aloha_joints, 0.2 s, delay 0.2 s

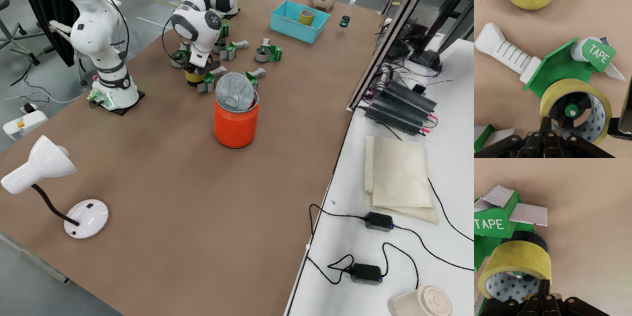R joints 26 -3 8 -153 31 127 32, 219 -279 102, -45 16 -88, -36 -93 2, 0. L joints -49 49 -33 -82 30 129 -99, 205 -195 98, 2 -12 -99, 18 -98 12, 0. Camera 850 -1141 863, -22 54 -81, 89 45 6
[-0.862, 0.854, -0.574, -1.437, 0.524, 2.249, -1.727, 0.01, 0.452, -0.056, 0.137, -2.675, 0.537, 2.221, 0.554, 0.00]

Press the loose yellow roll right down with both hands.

[-0.871, 0.879, -0.557, -1.439, 0.537, 2.279, -1.734, 0.00, 0.456, 0.005, 0.143, -2.671, 0.561, 2.275, 0.525, 0.00]
